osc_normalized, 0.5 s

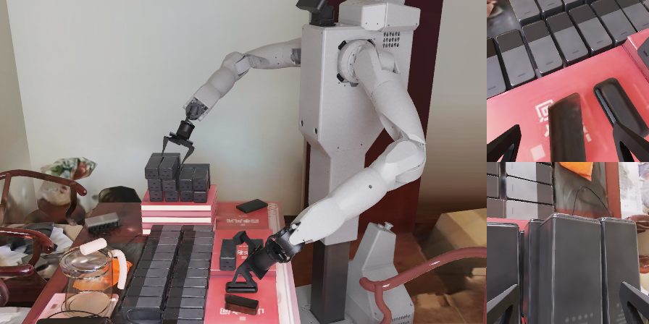R 643 -189 293, 52 31 -79, 84 -34 42, 84. L 607 521 159, 49 -50 -71, -71 -70 1, 78. Camera 1053 1762 996, -32 -88 -34, -94 34 0

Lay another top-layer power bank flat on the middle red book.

[0.007, -0.035, -0.140, -0.001, 0.006, -0.001, -0.91, 0.000, 0.000, 0.000, 0.000, 0.000, 0.000, -0.77]
